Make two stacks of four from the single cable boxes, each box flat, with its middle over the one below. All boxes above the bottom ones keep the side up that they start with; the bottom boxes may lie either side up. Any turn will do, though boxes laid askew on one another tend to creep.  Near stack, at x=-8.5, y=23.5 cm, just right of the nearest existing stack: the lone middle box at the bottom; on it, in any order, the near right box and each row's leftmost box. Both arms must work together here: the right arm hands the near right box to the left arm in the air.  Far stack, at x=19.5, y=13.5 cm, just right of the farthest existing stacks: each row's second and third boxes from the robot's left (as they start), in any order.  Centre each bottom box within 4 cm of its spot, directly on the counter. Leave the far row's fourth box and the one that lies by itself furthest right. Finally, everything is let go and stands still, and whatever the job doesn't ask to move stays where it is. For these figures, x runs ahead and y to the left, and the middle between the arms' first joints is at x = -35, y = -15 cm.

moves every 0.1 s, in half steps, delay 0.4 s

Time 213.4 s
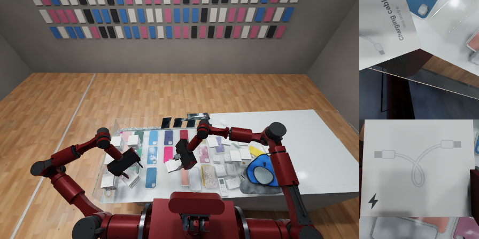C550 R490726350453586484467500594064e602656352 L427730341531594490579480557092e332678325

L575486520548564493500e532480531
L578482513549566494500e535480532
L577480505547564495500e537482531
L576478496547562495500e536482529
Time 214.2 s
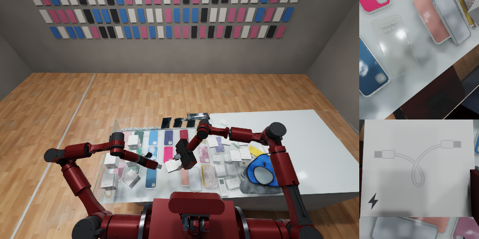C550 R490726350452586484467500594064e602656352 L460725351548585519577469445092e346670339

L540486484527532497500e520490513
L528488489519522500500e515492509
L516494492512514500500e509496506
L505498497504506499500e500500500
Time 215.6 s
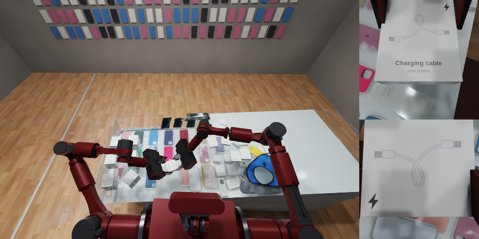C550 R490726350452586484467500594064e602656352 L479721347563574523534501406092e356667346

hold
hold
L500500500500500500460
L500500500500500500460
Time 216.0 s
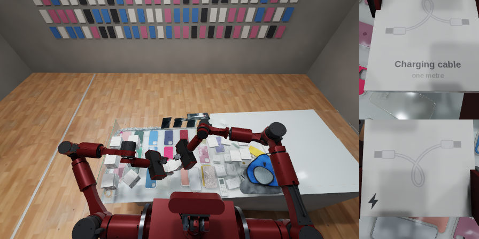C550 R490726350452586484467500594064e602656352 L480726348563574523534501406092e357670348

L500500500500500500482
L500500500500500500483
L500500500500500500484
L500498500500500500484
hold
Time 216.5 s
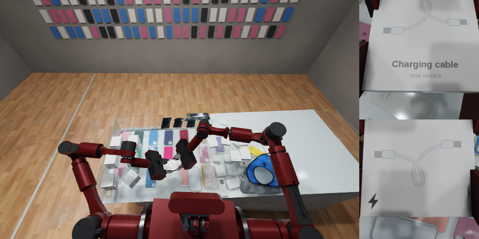C550 R490726350452586484467499594064e602656352 L480726348563574523534501406067e357670348

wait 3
R501500502500500500529
R500500500499500498529
R500500500500500500514
hold
hold
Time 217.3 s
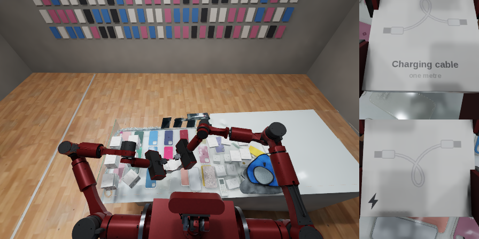C550 R490726350452586484467500594064e602656352 L480726348563574523534501406067e357670348

hold
R504488502
R510478505
R513476506
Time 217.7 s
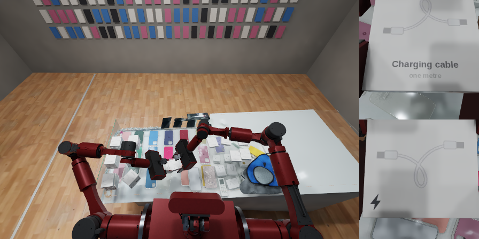C550 R490726350453587483467500594092e602656352 L480726348563574523534500406067e357670348

R513476506
R513476506
R515476505
R512478504
R506488501
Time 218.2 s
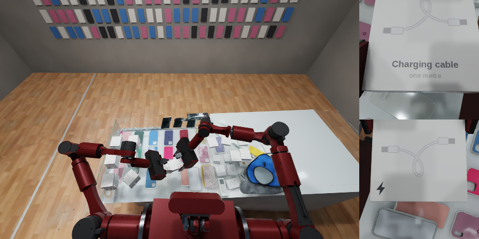C550 R492722351453587484467500594092e604654352 L480726348563574523534500406067e357670348

hold
hold
hold
L493500500499498498490e490508495
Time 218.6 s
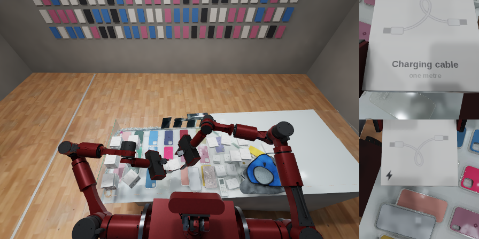C550 R494718351453587484467500594092e606652351 L480726348563574523534500406067e357670348

L471496500497492495490e461528477
L442492499495486489490e427554454
L415492498494480487490e401572426
L390496496495474489490e386582395
L374506489496468491490e386580366
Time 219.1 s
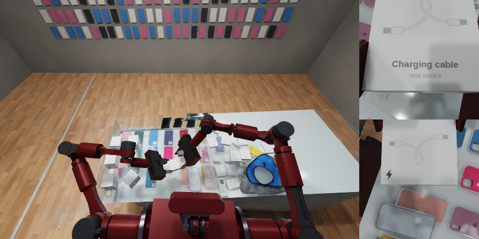C550 R495717352453587484467499594092e606652351 L479725347563574523535500406067e355672346

L363516480497464495490e393570340
L357522472499462503490e408552326
L364528460500464507490e429534322
L376528457500466512490e448516329
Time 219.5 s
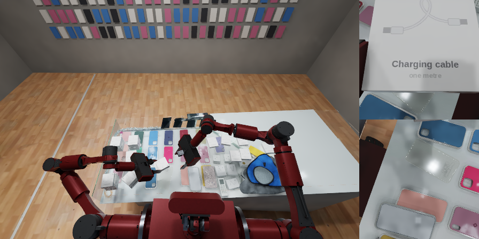C550 R495717352453587484467499594092e606652351 L459724346565569532549493413067e335686328

L395524456500470514490e469498353
L423520462499478513490e484492388
L456512476500486507490e492492433
L483504492499494503490e498496475
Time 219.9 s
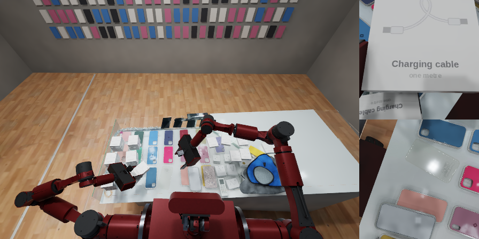C550 R495717352453587484467499594092e606652351 L430728340553570547570495429067e317696294

L496500498
hold
hold
hold
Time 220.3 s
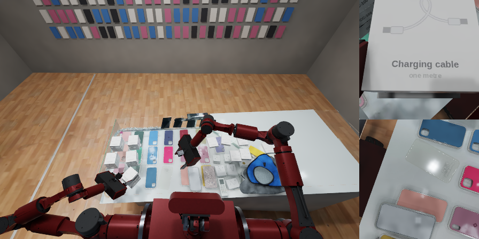C550 R495717352453587484467499594092e606652351 L416732333541574554580500440067e313696273

L500510500
L500516500
L499516498
L499512498
L499508498
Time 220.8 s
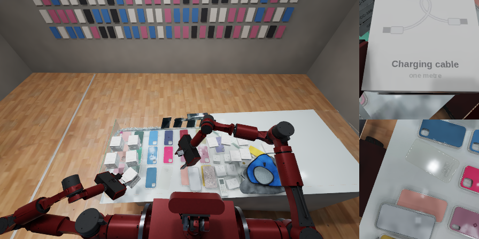C550 R495717352453587484467499594092e606652351 L416732333540574554580500440067e313695272

L500504500500502500519
L500500500500502500519
L500500500500500500508
hold
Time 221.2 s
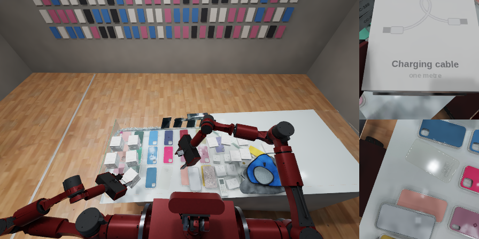C550 R495717352453587484467499594092e606652351 L416735333540574554580500440067e313695270

hold
hold
L498488501500500500507
L498476501500500500507
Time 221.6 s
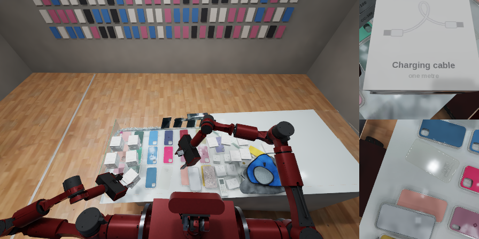C550 R495717352453587484467499594092e606652351 L416735332541574553579500439085e313695269

L500472500
L502472499
L501474502e504514538
L501488502e502512525
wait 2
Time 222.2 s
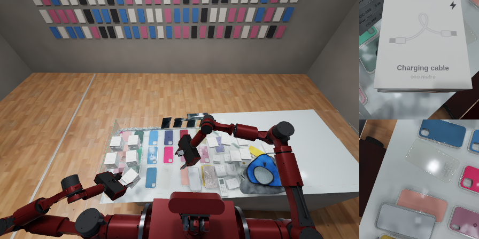C550 R495717352453587484467499594092e606652351 L416731332541574553579500439091e313696272

hold
hold
L499494503500498500500e500502512
L496482512494496499500e504504543
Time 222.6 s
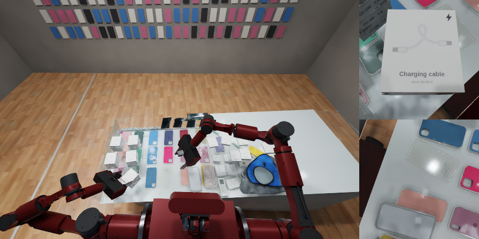C550 R495717352453587484467499594092e606652351 L416728332541574553579500439091e313697277

L493462519488496500500e511500579
L492444517486498504500e521486608
L491428508488502508500e529468622
L490420495488504510500e536450617
L487422487490504514500e539434604
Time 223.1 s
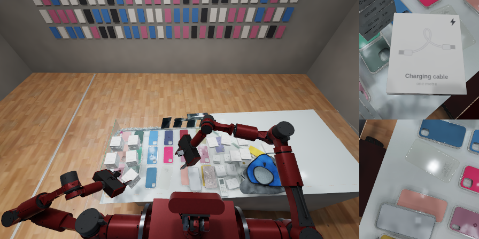C550 R495717352453587484467499594092e606652351 L415726334540576552581498441091e314697283

L488436482493506514500e536436577
L490458488498504511500e524456544
L497484495e508482516
L500496500
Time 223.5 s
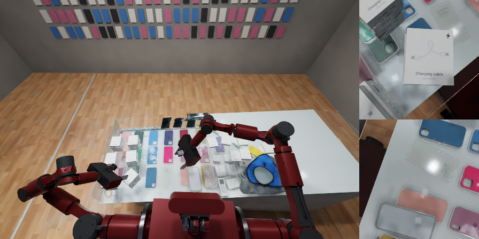C550 R495717352453587484467499594092e606652351 L413713334536583544581496441091e319692304

hold
hold
hold
R512502518498502501500e513506501
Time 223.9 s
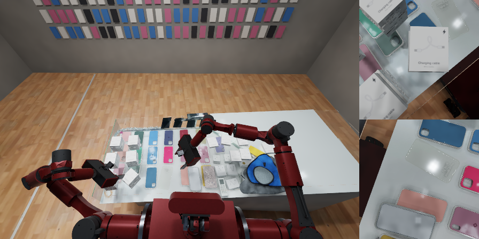C550 R495717352453587484467499594092e607652351 L411704332531586540580500440091e324683315

R548508566495510508500e555516504
R600516624493522514500e610530500
R656532666493532519500e651544490
R700550675494538520500e672552471
R740568666496544519500e677556449
R759578641499546517500e669556433
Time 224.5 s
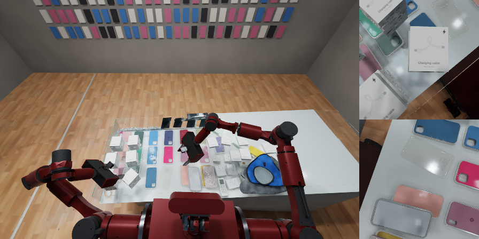C550 R502718361448584484471500596092e616654350 L411703332531586540580500440091e324682315

R751580603500542512500e643548423
R705568562502534506500e604536432
R631544529501522504500e563522454
R550518510501508502500e522508483
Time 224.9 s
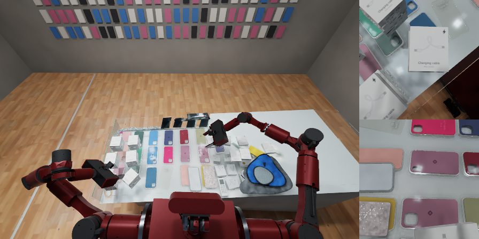C550 R546730396434575499498500600092e649664344 L411703332531586540580500440091e324682315

R508504502
hold
hold
hold
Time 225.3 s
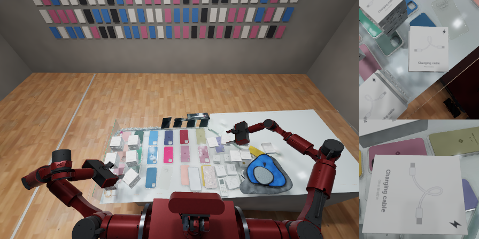C550 R583743408432572513519500598092e669672332 L411703332531586540580500440091e324682315

hold
R493510500497502499500
R486518500
R486516500
R493514500
R497516499
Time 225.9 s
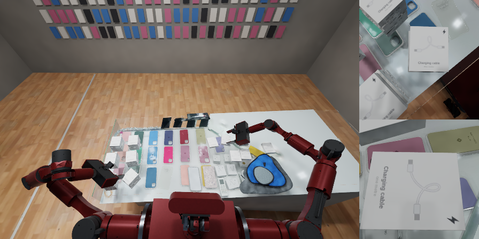C550 R583743408432572514519500598092e670672332 L411703332531586540580500440091e324682315

R500518500
R500518500
R500516500
R500512500
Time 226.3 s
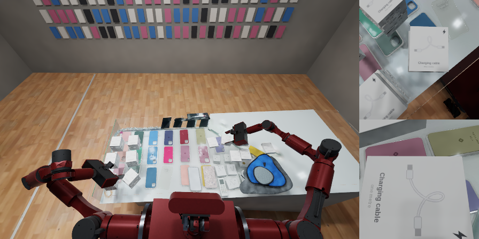C550 R581745409432572514520500598092e669673333 L411703332531586540580500440091e324682315

R500506500500500500469
R500502500500500500469
R500500500500500500486
R499500498500500500486
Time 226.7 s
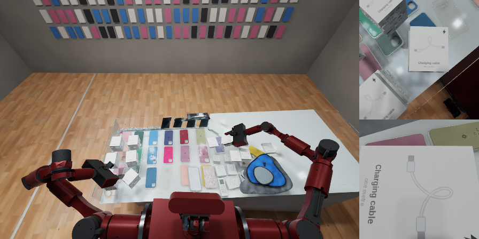C550 R581749408432572513520501598092e668675333 L411703332531586540580500440091e324682315

R500500500500500500486
R500488500
R500476500
R500472500
R500472500
R500472500
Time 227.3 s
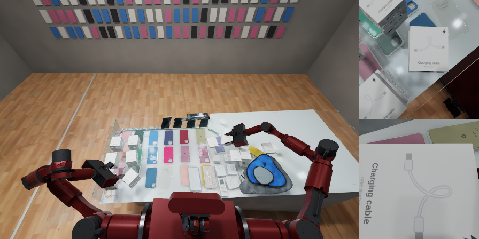C550 R581749408432572514520501598076e668675333 L411703332531586540580500440091e324682315

R500478500
R501478502
R500474500
R500470500
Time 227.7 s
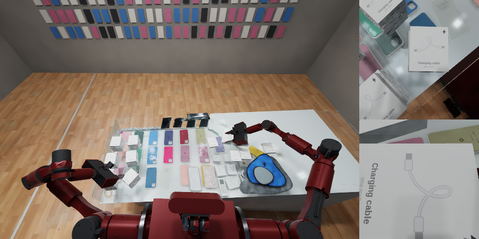C550 R581744408432572514520500598076e668672333 L411703332531586540580500440091e324682315

R500472500
R500472500
R500478500
R500492500
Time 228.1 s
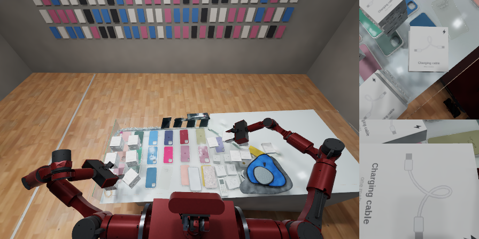C550 R581739408432572513520500598076e668669332 L411703332531586540580500440091e324682315

hold
hold
hold
R493500504e495500503
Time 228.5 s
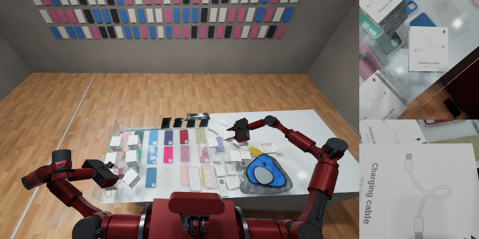C550 R581734408432572513520500598076e668666332 L411703332531586540580500440091e324682315

R475504516499502496490e479498519
R448510529499504491490e456498536
R418512539499506491490e432498549
R393514544501508490490e411500558
R368514546501508487490e388502563
R342514543502510489490e365504564
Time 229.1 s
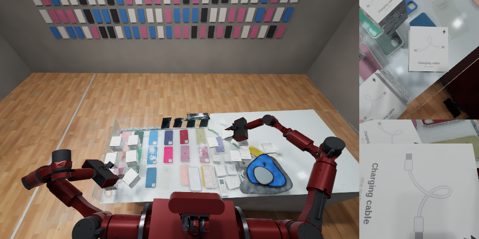C550 R579734410433573514521501598076e666666333 L411704332531586540580500440091e324682315

R322512535505512492490e352508556
R303510521504510495490e340512545
R290506504503510498490e330514532
R279504484506512501490e326514516
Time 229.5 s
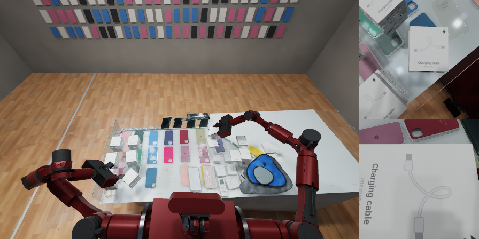C550 R557737419441579518528499596076e648666345 L411704332531586540580500440091e324682315

R286500468505512504490e334516498
R287498448503510508489e337518485
R301498434504508509489e351516473
R326494427502506511489e370514466
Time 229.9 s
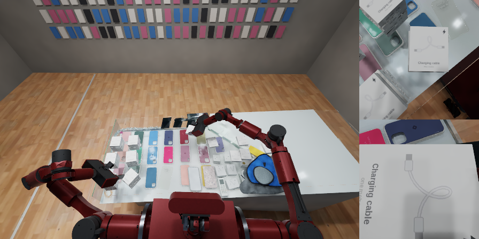C550 R517739425446580526538496592076e614668355 L411704332531586540580500440091e324682315

R348494425501504509490e388512461
R379496431501504509490e409510464
R410496446500504507490e435508471
R449498466e462506482
